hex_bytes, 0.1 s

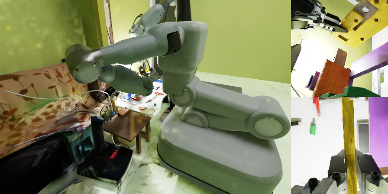R -14 334 1130, 17 98 -11, -53 0 -85, 10. L 2 312 978, 3 6 100, 52 85 -7, 101. Camera 567, 0 46 89, 100 1 0

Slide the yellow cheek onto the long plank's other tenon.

7E482A80F7F7808805FFF7F580A8028187D97EE000
